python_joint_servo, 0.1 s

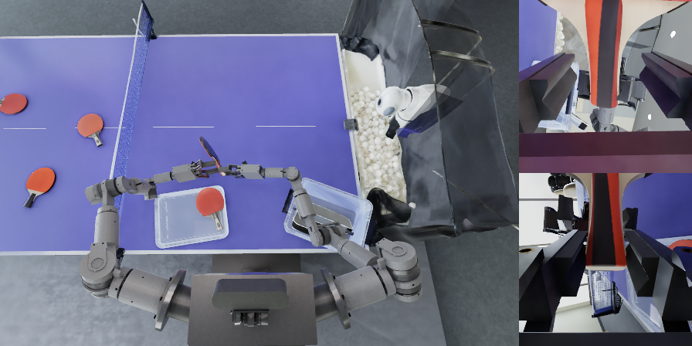R joints 131 -109 -69 -50 53 65 3, 491 153 235, 16 94 -32, -6 -31 -95, 30. L joints 24 59 67 -57 -83 -96 -116, 518 197 226, 18 -98 9, 18 12 98, 54. Camera 43 -22 1448, 34 0 -94, -1 -100 0
right.servo_j([2.294, -1.901, -1.211, -0.870, 0.922, 1.141, 0.056])
right.gripper.move(0.030)
left.servo_j([0.427, 1.022, 1.173, -1.002, -1.444, -1.681, -2.029])
left.gripper.move(0.054)

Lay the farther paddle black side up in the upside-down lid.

right.servo_j([2.296, -1.900, -1.212, -0.873, 0.923, 1.141, 0.052])
right.gripper.move(0.019)
left.servo_j([0.454, 0.983, 1.185, -0.979, -1.425, -1.728, -2.046])
